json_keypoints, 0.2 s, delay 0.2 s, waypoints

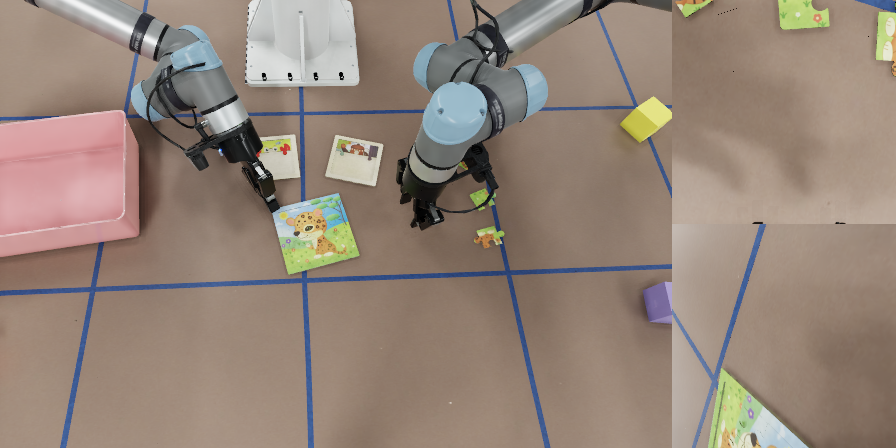R 444 -68 18, 60 38 -71, -60 -37 -71, 0. L 481 203 46, 0 0 -100, 95 30 0, 51. Camera 849 2 815, -41 6 -91, 6 100 4
{"right": {"points": [371.7, -113.7, 102.3, 449.7, -64.7, 24.8, 437.5, -72.3, 10.3]}, "left": {"points": [481.0, 202.6, 166.2, 515.1, 213.7, 46.2, 446.9, 192.4, 46.1]}}

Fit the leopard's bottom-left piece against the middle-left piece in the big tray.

{"right": {"points": [371.6, -114.2, 102.7, 449.3, -65.6, 24.7, 437.2, -73.1, 10.6]}, "left": {"points": [444.0, 350.1, 141.2, 478.5, 362.0, 21.4, 410.7, 338.9, 21.0]}}
